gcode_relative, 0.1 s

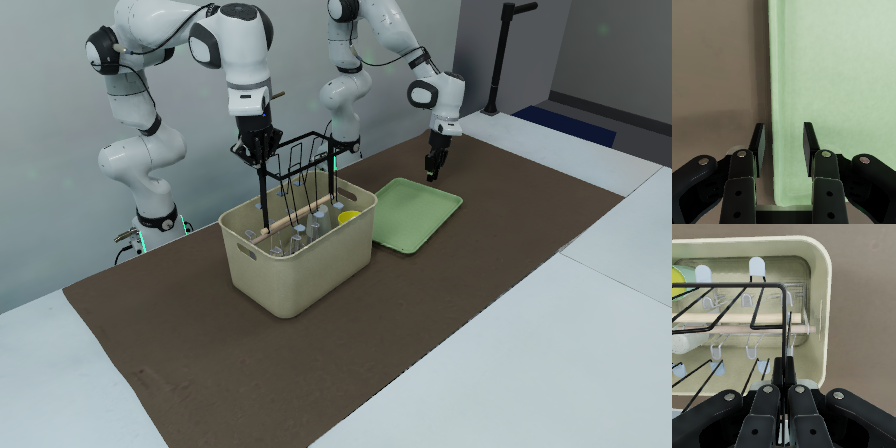R 533 -345 376, 1 5 -100, 7 -100 -5, 4. L 469 379 60, 5 -21 -98, 21 -95 21, 33. Camera 1403 -896 935, -61 55 -57, 67 75 0

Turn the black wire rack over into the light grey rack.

T1 G91 G1 X0.2 Y0.1 Z-16.8 A0.0 B0.0 C0.0 S0.0
T2 G91 G1 X-0.1 Y-0.3 Z-7.1 A0.0 B0.0 C0.0 S33.9
